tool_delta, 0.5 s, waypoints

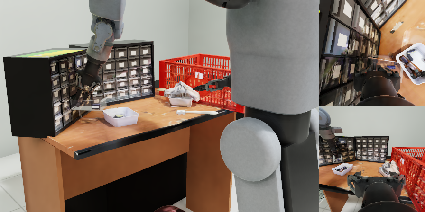R 151 294 1280, -75 28 60, 62 0 78, 103. L -281 338 1217, -40 90 17, 91 41 -5, 14. Camera 412, 0 28 96, 100 0 0

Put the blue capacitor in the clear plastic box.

L500499500501500500515
